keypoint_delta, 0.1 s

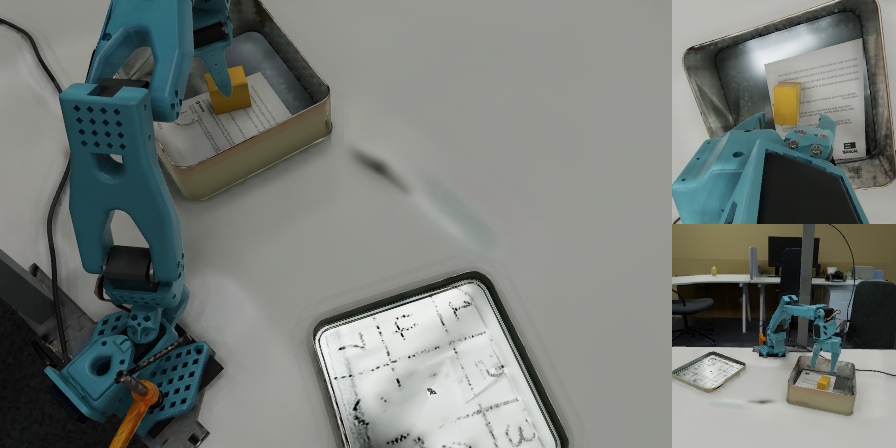R -113 459 411, 6 98 18, 30 16 -94, 43. Camera 534, 0 89 45, 100 0 0

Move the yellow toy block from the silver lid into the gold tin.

R499473495501492517504501510
